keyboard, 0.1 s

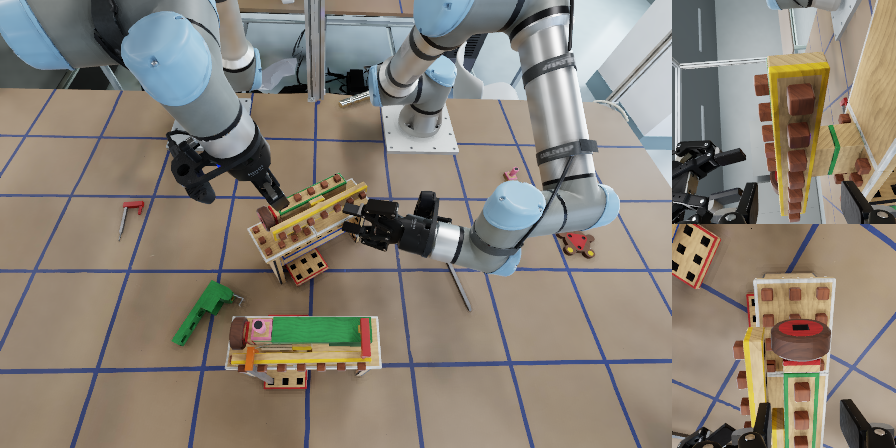R -92 486 341, 21 97 14, -55 0 83, 50. L 46 551 331, -95 6 29, 4 100 -9, 59. Camera 809, 4 87 50, 100 -4 0

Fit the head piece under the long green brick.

R> a4 r2 s3 q1 L> d1 k1 e1 x1
